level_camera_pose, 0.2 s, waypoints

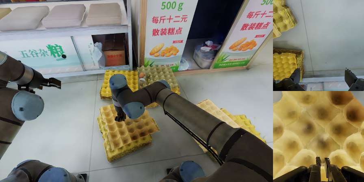R -79 697 409, -1 100 1, -38 1 -92, 11. L -434 492 468, -1 88 47, -100 1 -5, 87. Camera 920, 0 74 67, 100 0 0
R480674352499600501462501408011 L392623367499588547400501495087

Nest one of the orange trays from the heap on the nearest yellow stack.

R471681351499600501460501408000
